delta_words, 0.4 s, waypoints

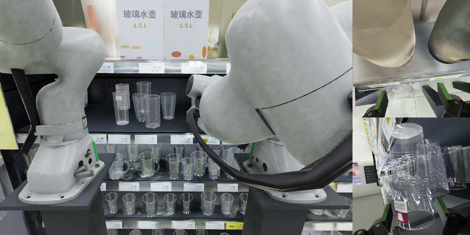R 351 228 789, 89 29 35, -36 1 93, 78. L -524 -35 761, 1 87 49, 100 -1 1, 88. Camera 357, 0 35 94, 100 -1 0

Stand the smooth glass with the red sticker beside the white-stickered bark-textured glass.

R right 6 up 4 away 2 tipaway 0 close 1
